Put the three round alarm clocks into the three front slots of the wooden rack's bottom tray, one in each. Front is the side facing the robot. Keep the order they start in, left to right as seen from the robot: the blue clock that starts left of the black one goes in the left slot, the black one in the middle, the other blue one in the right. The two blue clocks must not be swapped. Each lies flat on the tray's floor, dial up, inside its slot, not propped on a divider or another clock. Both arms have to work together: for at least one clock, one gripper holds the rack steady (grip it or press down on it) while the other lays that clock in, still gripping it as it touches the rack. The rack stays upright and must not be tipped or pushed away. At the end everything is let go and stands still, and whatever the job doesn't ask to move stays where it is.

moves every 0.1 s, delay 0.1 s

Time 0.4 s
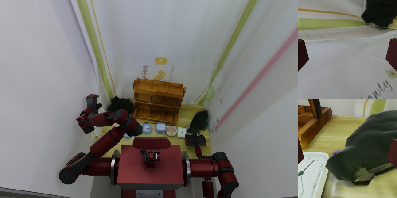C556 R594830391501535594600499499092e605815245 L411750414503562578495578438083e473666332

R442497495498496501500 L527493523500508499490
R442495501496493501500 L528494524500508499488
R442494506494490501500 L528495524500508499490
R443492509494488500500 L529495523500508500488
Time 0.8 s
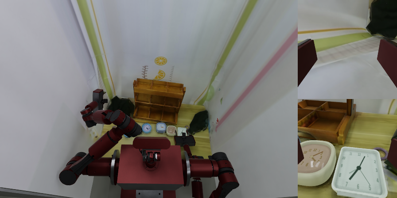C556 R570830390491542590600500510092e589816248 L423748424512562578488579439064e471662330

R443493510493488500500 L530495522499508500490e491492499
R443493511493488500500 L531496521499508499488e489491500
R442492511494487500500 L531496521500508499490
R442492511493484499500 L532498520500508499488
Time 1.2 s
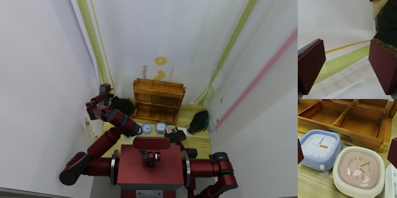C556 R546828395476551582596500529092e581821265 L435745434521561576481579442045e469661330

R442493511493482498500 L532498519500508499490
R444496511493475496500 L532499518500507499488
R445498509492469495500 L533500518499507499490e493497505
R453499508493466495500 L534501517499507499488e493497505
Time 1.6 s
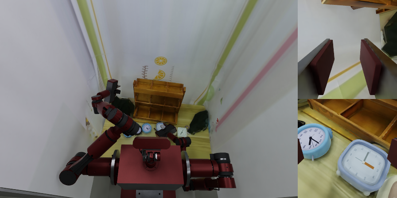C556 R522828399453563561579499561092e577823291 L449744442529562573475579444026e468661331

R460501507494465495500 L533500516500507499490
R467503506495465494500 L533501514500506500490
R471503505496465493500 L532503513499506500492
R473503505498466493500 L527503510499505499492e495500506
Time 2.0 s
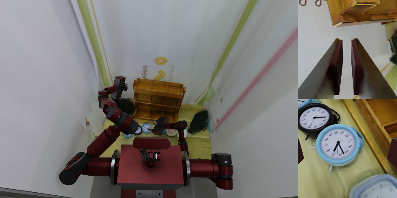C556 R509830401437572530543500590092e580821319 L461743447535561571471579446008e467661333

R474504505499468494500 L521502508500504499494
R479510503499475495500 L515501506
R483515502499481496500 L511501504500502500500
R489516501499489499500 L506502501
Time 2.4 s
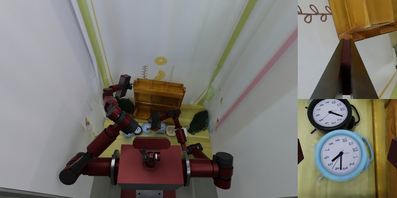C556 R500836403439579499498499600092e580812342 L469744451539561569469579448000e466662335

R494515499500496500500 L502501500e493496502
R497509499 Le493495502
R497502499
R497499499
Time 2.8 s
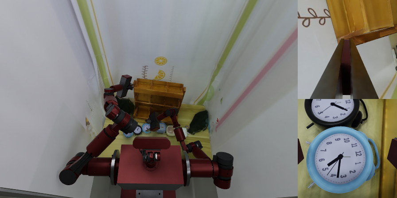C556 R499839403440580497494499600092e580811344 L470745450539561568468579447000e466661335

R497498498
R497499498
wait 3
R498499497
R498500495
R498501495499500501500
R498502497
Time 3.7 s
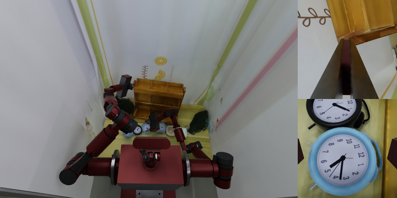C556 R498840402439579497494499600092e580812343 L470745450539561568468579447000e465661336

R499504498
R499506499
R499509500
R499511500
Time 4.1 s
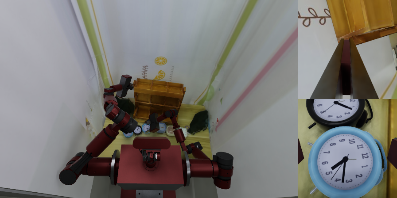C556 R497842402439579496494500600092e580812342 L470745450539561568468579447000e465661336

R500510499
R500508499
R499504499
R499502500
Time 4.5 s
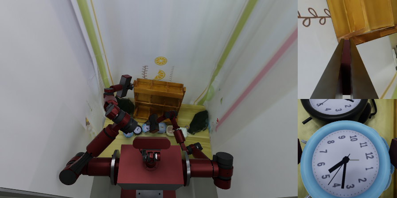C556 R497845401439579496494500600092e580813341 L470745450539561568468579447000e465661336

R500501500500501500460
R500501500500500500460
R499500500500500500460
R499500500500500500460
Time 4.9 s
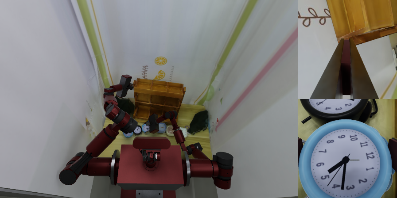C556 R497845401439579496494500600086e580813341 L470745450539561568468579447000e465661336

R500500500500500501460
hold
hold
hold
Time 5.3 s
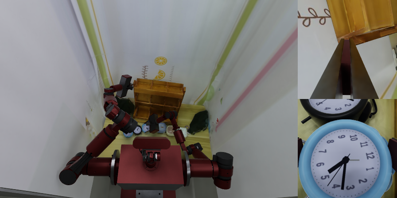C556 R497845401438578496494500600086e580813341 L470745450539561568468579447000e466662336

hold
R499490499 L507505503
R500479499 L513510505
R501466501500501500490 L512513504
R502458502500502500490 L510513503
R512469506501514500490 L506511502
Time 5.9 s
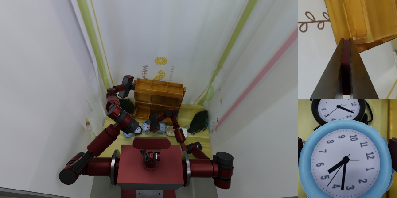C556 R498834401439579497496501600086e580813341 L474749452539561569468579448000e467664337

R522482510501525500490 L502509500e495499505
R529493511501531500490 L500506499e493496503
R533498512500534500490 L499502500
R534501511500534500490 L500502500
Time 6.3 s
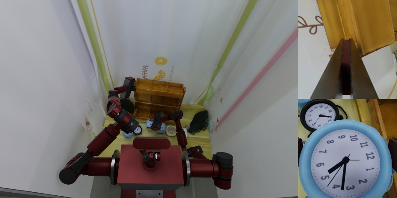C556 R509828406443579524539500592086e580816333 L476752452540561568468579448000e466664338

R533500512500535500490 L500503500
R533500512500535500490 L500503499
R533499511501534500490 L500503499
R533500511500534500490
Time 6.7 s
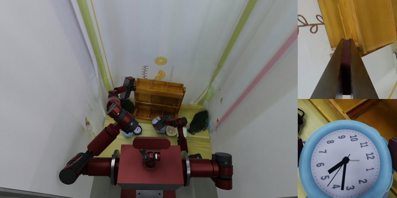C556 R524828411464579550581499559086e577820322 L475752452539561569468579448000e466664339

R533500511500535500490 Le493496502
R533499514500535499490 Le492495502
R533499515500534499490
R532500521500533500490
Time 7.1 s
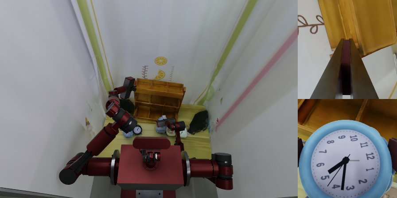C556 R539829416495579561600499510086e569819317 L476752452540561569469580448000e465663339

R532501527501533500490
R525502535501526500490
R519503540500519500490
R512505530500512500490
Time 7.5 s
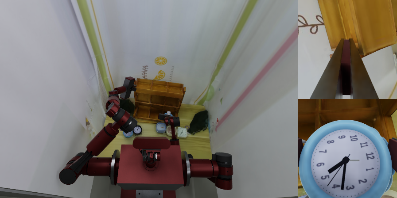C556 R551831430519579558595499470086e562814323 L476752452540561569469580448000e465663339

R506507518500506500490
R503505508
R501502502 Le495497501
Le495497501
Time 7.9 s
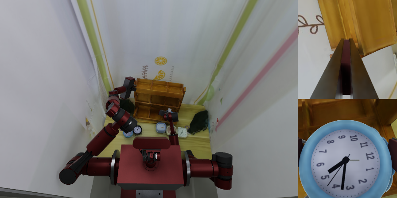C556 R552833435522579557594499465086e561811328 L476752452540561569468579448000e464663339

hold
hold
hold
R500505501
R500512501500499500490
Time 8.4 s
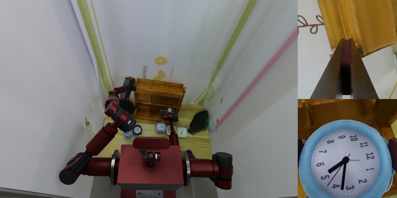C556 R552833435522579558594500465086e562812328 L476752452540561569469580448000e464662339

R500517501 L500501500
R500520500
R500517500
R501514500
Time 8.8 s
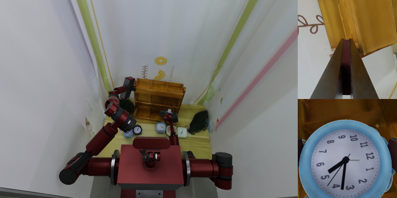C556 R552840436522579558594499465086e563813327 L476752453540561569469580448000e464662339

R501510500
R500507499
R500505499
R500504500 Le495497502
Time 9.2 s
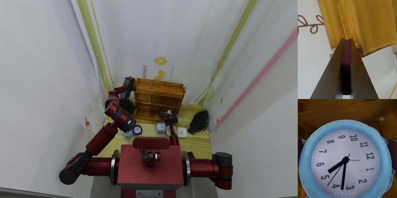C556 R552843436522579558594499465086e563814326 L476752452540561569469580448000e463662339

R500502500 Le495497502
hold
hold
hold
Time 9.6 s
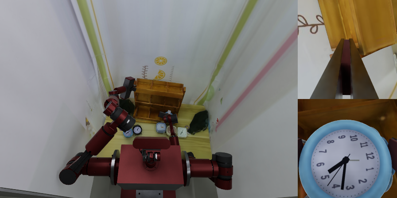C556 R552843436522579558594500465086e564814325 L476752453540560569469580448000e462662340

R500500500500499499514
R500500500500499500507
R500500500500500500506
R500500500
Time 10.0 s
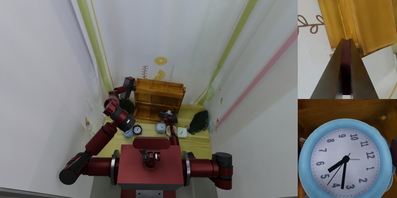C556 R552844436521579558594499466092e564814325 L476752453540560569469580448000e462662340

R500488500
R500477500
R496473491500496500500
R492474481500493500500
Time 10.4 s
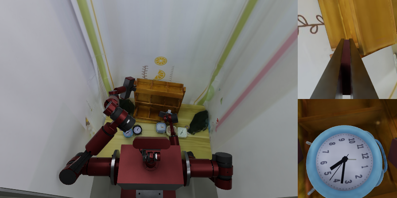C556 R552836435521578559595499468092e563814324 L476752453540560569469580448000e462662340

R482484467500485500500
R473493456500477500500
R461498461500470501500
R454500470500466501500
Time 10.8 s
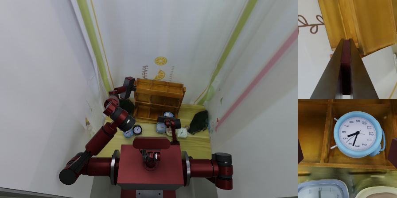C556 R540832419500579562600499501092e565817316 L476752453540560569469580448000e462662340

R451501477500465500500
R451500482500464500500
R451500483499464500500
R451500483500464500500
